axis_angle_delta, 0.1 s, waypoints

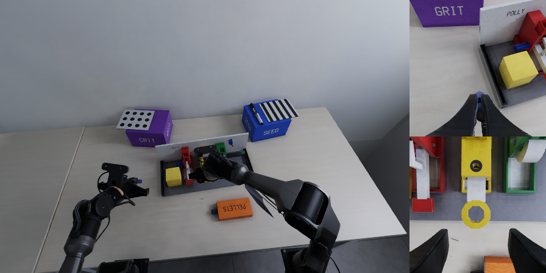R 304 -2 139, 33 4 -94, 11 -99 0, 57. L 265 271 206, 69 -15 -70, -21 -98 0, 5. Camera -77 17 874, 62 -1 -79, -6 -100 -3

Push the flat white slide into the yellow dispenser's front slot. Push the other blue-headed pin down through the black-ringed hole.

right position: 4.3 -2.0 1.1; rotation: 0.11 -0.84 0.53 12.4; gripper: 5.7
left position: 0.0 0.0 0.0; rotation: 0.15 0.98 -0.14 0.4; gripper: 0.0
